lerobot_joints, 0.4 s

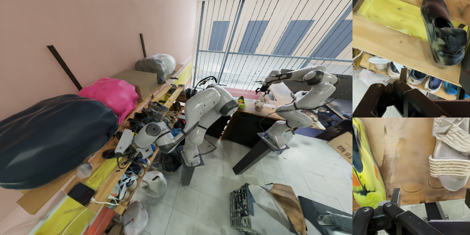R joints -79 18 60 -116 -19 124 -151, 539 -693 216, 0 0 -100, -64 -77 0, 89. L joints 87 -35 22 -154 -18 150 -139, -107 943 344, 19 57 -80, 97 -21 8, 75. Camera -481 698 968, 72 -13 -69, -18 -98 0
{"right_j1.pos": -78.9, "right_j2.pos": 18.2, "right_j3.pos": 60.3, "right_j4.pos": -115.9, "right_j5.pos": -18.7, "right_j6.pos": 123.7, "right_j7.pos": -150.7, "right_grip.pos": 100, "left_j1.pos": 87.3, "left_j2.pos": -34.9, "left_j3.pos": 21.6, "left_j4.pos": -153.9, "left_j5.pos": -18.2, "left_j6.pos": 150.3, "left_j7.pos": -138.8, "left_grip.pos": 85}

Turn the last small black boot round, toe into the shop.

{"right_j1.pos": -78.9, "right_j2.pos": 18.2, "right_j3.pos": 60.3, "right_j4.pos": -115.9, "right_j5.pos": -18.7, "right_j6.pos": 123.7, "right_j7.pos": -150.7, "right_grip.pos": 100, "left_j1.pos": 72.3, "left_j2.pos": -37.8, "left_j3.pos": 36.7, "left_j4.pos": -155.2, "left_j5.pos": -4.6, "left_j6.pos": 154.5, "left_j7.pos": -148.5, "left_grip.pos": 85}
